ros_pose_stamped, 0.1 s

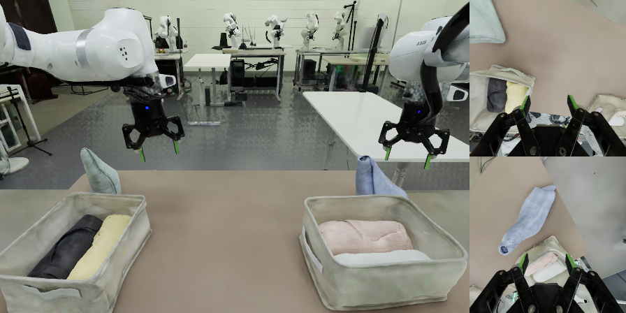R 507 -470 204, -9 -1 -100, -58 -81 6, 85. L 519 190 218, 0 -10 -99, 31 -95 10, 84. Camera -101 -14 556, 88 1 -48, 0 -100 0
right_pose: {position: {x: 0.5072, y: -0.4700, z: 0.2038}, orientation: {x: 0.950, y: -0.308, z: -0.043, w: 0.017}}
right_gripper: {position: 0.0848}
left_pose: {position: {x: 0.5188, y: 0.1899, z: 0.2183}, orientation: {x: 0.986, y: 0.158, z: -0.009, w: 0.050}}
left_gripper: {position: 0.0842}

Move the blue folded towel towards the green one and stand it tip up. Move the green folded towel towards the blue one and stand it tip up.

right_pose: {position: {x: 0.5238, y: -0.4677, z: 0.2090}, orientation: {x: 0.940, y: -0.336, z: -0.059, w: 0.017}}
right_gripper: {position: 0.0842}
left_pose: {position: {x: 0.5344, y: 0.2213, z: 0.2231}, orientation: {x: 0.984, y: 0.167, z: -0.019, w: 0.061}}
left_gripper: {position: 0.0843}
